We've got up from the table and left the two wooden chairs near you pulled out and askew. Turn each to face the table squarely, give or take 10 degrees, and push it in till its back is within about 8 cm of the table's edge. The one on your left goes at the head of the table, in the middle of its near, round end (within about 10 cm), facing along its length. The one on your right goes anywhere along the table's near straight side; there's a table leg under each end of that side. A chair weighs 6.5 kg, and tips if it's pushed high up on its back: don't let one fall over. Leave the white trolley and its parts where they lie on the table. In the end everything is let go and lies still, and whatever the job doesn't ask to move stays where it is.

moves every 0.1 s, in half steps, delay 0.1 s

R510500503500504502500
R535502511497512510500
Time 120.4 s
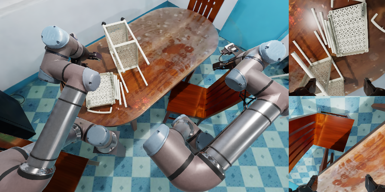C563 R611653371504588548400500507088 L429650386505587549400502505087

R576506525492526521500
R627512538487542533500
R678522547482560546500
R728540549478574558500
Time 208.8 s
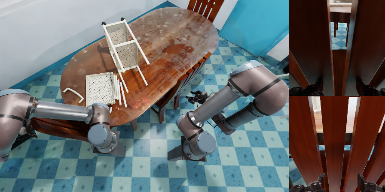C563 R602766392442550564574500567064 L311779342557558558572500430063

L515496534
L516496540
L518496540500504500500
L517498536
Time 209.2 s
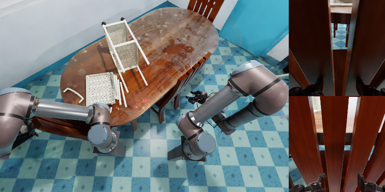C563 R602766392442550564574500567064 L312779345557558558571500430063

L515498534
L515498534500504498500
L515498532
L515498532
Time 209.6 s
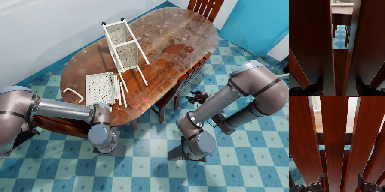C563 R602766392442550564574500567064 L314779348558558557570500429063

L515498532
L517498532500502498500
L517500532
L517498532500504500500
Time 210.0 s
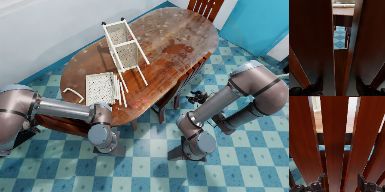C563 R602766392442550564574500567064 L315779351559558556569500428063

L515498532
L515498532
L515498532
L517498530
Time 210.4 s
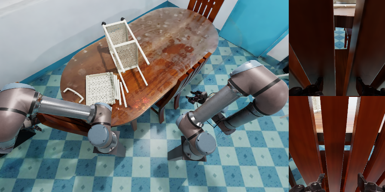C563 R602766392442550564574500567064 L316779354559558556568500427063

L519498532500504498500
L523498538
L524496540
L521496534
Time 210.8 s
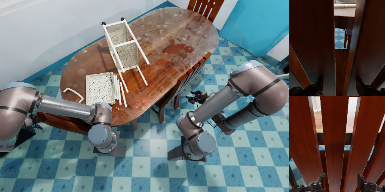C563 R602766392442550564574500567064 L317779357560558555568500426063

L519498532
L519498530500502500500
L519498530
L519498530502504500500
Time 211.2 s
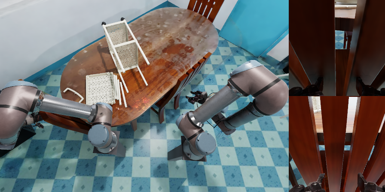C563 R602766392442550564574500567064 L319779359560558554567500426063

L521498532
L517496528
L519496530
L521496530
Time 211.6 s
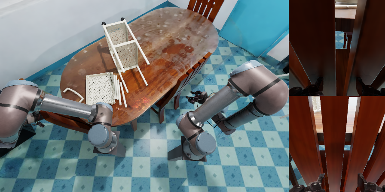C563 R602766392442550564574500567064 L320779361560558554567500425063

L521496530
L521496528
L520496526500502498500
L518496524
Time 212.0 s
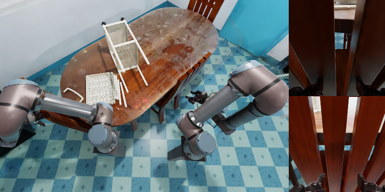C563 R602766392442550564574500567064 L321779363561558554566501425063

L514496519
L511496515
L509496515
L509496513
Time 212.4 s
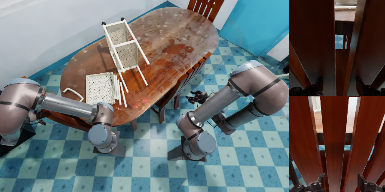C563 R602766392442550564574500567064 L322779365561558553566500425063

L509498513500502500500
L509498513
L509498513
L509498513
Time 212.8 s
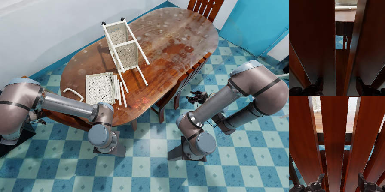C563 R602766392442550564574500567064 L323779366561558553565500424063

L509496513
L509496511
L507496511
L507496509
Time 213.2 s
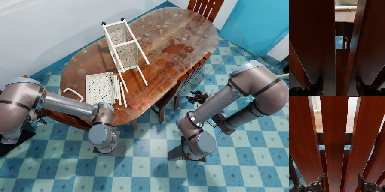C563 R602766392442550564574500567064 L323779367562558553565500424063

L505496507
L505496507
L505496507
L500500500
hold
L498500498
L498502498
L496504496
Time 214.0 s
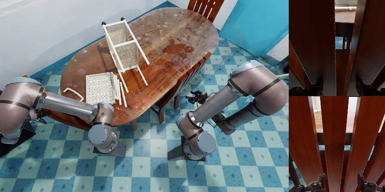C563 R602766392442550564574500567064 L323779367562558553565500424063

L496502496
L496502498
hold
hold
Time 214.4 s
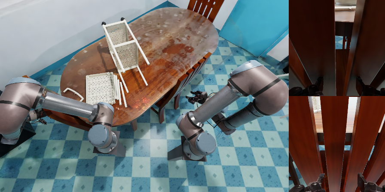C563 R602766392442550564574500567064 L323779366562558553565500424063

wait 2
L504500502
L507502507
L509502507
L511502509
L513502511
L513502511
L513500511
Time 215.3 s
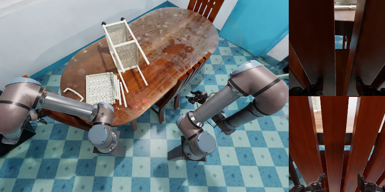C563 R602766392442550564574500567064 L324780367562558553565500424063

L515500513
L513498513
L513498513
L513498511
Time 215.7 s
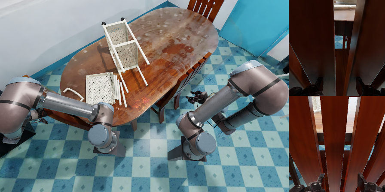C563 R602766392442550564574500567064 L325780368562558553565500424063

L511496511
L511496511
L511496509
L511496511
